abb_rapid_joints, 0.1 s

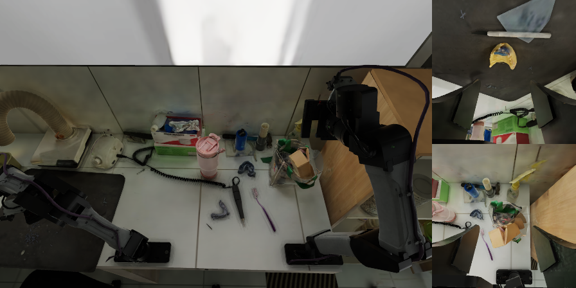R joints 21 76 116 -76 17 11, 276 -254 424, 83 -1 -55, 0 -100 1, 87. L joints 68 115 92 -65 -2 -56, 160 646 87, -2 6 -100, 82 57 2, 80. Camera -159 34 956, 57 1 -82, 1 -100 -1
T_ROB_R: MoveAbsJ [20.5,76.2,116.5,-75.9,17.5,11.2], vmax, fine, tool0;
T_ROB_R: g_MoveTo 87.0;
T_ROB_L: MoveAbsJ [68.2,114.7,92.3,-64.9,-2.0,-56.2], vmax, fine, tool0;
T_ROB_L: g_MoveTo 80.0;

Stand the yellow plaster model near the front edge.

T_ROB_L: MoveAbsJ [68.4,115.1,92.2,-66.0,-2.2,-56.5], vmax, fine, tool0;
T_ROB_L: g_MoveTo 79.9;
